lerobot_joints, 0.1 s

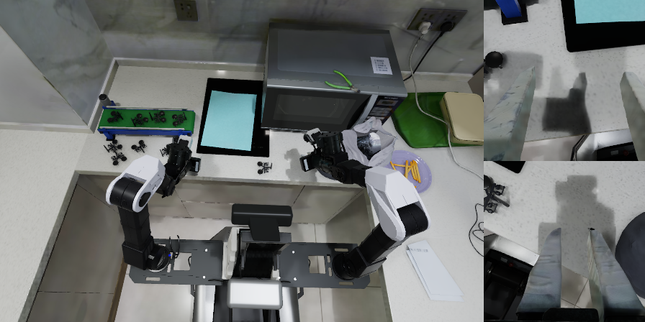R joints 21 101 -49 -2 1 -3, 357 -185 141, 60 25 -76, 40 -92 2, 23. L joints -17 111 -26 -44 3 -7, 367 242 86, 76 -14 -64, -19 -98 0, 65. Camera -105 49 970, 46 0 -89, 3 -100 2
{"right_j1.pos": 20.5, "right_j2.pos": 101.3, "right_j3.pos": -49.0, "right_j4.pos": -2.3, "right_j5.pos": 1.2, "right_j6.pos": -2.8, "right_grip.pos": 23, "left_j1.pos": -17.2, "left_j2.pos": 111.0, "left_j3.pos": -26.2, "left_j4.pos": -43.7, "left_j5.pos": 2.6, "left_j6.pos": -7.0, "left_grip.pos": 64}

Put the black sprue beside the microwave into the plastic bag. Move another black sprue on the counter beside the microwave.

{"right_j1.pos": 24.9, "right_j2.pos": 104.5, "right_j3.pos": -47.2, "right_j4.pos": -6.8, "right_j5.pos": 0.9, "right_j6.pos": -1.8, "right_grip.pos": 24, "left_j1.pos": -10.5, "left_j2.pos": 111.0, "left_j3.pos": -24.4, "left_j4.pos": -45.2, "left_j5.pos": 1.1, "left_j6.pos": -5.5, "left_grip.pos": 64}
